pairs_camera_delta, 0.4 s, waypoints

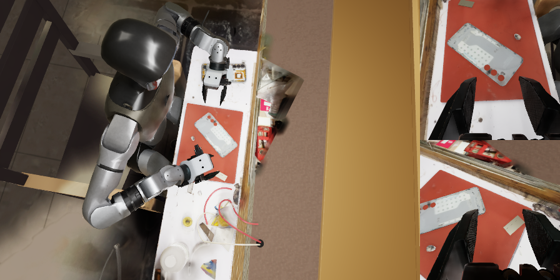R 11 74 941, 76 -16 63, 36 91 -19, 46. L 8 -127 1005, -11 88 47, -98 -18 11, 45. Camera 1024, 0 -28 -96

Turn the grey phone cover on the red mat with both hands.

R: position x=+21 y=-15 z=+30 rotation rx=-0.6 ry=-6.6 rz=-5.1 grip=-1 | L: position x=-7 y=+21 z=+17 rotation rx=+5.8 ry=+7.2 rz=+12.7 grip=-1
